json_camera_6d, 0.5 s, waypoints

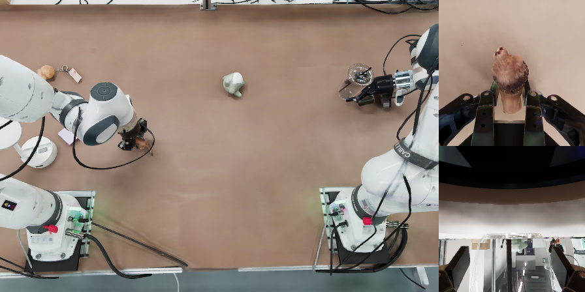R 533 -233 1190, -89 8 44, -10 92 -38, 85. L -309 -15 1083, 0 38 93, 52 -79 32, 31. Camera 1035, 1 -37 -93
{"right": {"position": [0.533, -0.233, 1.190], "rotation": [0.435, 0.383, 0.815, -0.101, 0.920, -0.379], "gripper": 0.085}, "left": {"position": [-0.309, -0.015, 1.083], "rotation": [-0.852, -0.486, 0.197, 0.524, -0.789, 0.322], "gripper": 0.031}}

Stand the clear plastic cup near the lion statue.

{"right": {"position": [0.530, -0.246, 1.149], "rotation": [0.358, 0.384, 0.851, -0.114, 0.923, -0.369], "gripper": 0.085}, "left": {"position": [-0.311, -0.029, 1.048], "rotation": [-0.852, -0.491, 0.178, 0.522, -0.789, 0.324], "gripper": 0.000}}
